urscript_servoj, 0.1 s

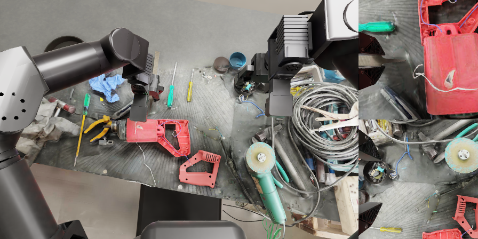R joints 65 -140 -71 -83 -11 -51 85, 455 -168 214, 0 0 -100, 0 100 0, 70. L joints 64 155 41 -84 -4 -39 -44, 453 146 37, 0 -1 -100, 1 100 -1, 18. Camera 215 24 866, 19 2 -98, 9 -100 0
servoj([1.1428, -2.4450, -1.2431, -1.4428, -0.1944, -0.8829, 1.4816]) # right
rq_move(82) # right
servoj([1.1149, 2.7030, 0.7217, -1.4656, -0.0784, -0.6773, -0.7766]) # left
rq_move(210) # left

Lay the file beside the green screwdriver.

rq_move(81) # right
servoj([1.1432, 2.7130, 0.7154, -1.4610, -0.0890, -0.6440, -0.7697]) # left
rq_move(249) # left
